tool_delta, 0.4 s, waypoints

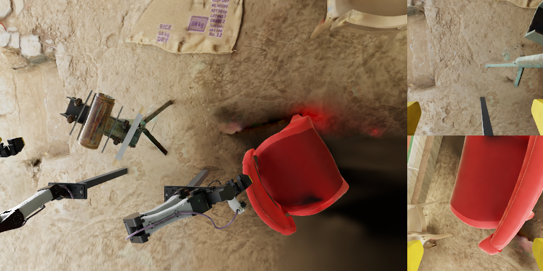R 4 1184 -249, 71 70 5, -54 58 -61, 94. L -942 1009 -46, -1 90 43, 100 0 3, 94. Camera 2003, -14 99 -3, 99 14 0

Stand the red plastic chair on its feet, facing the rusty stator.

R505549560480520539500
